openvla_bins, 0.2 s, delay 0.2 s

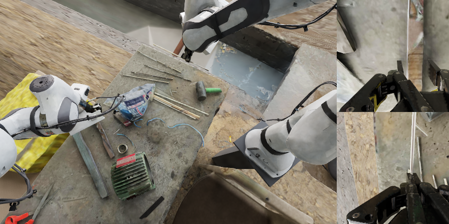R 98 -261 775, 0 35 94, -51 81 -30, 3. L -366 32 772, 0 34 94, -85 49 -18, 41. Camera 756, 0 -34 -94

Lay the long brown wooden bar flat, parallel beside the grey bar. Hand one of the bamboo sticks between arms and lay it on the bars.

115 141 124 127 122 114 0 129 125 122 136 139 151 114
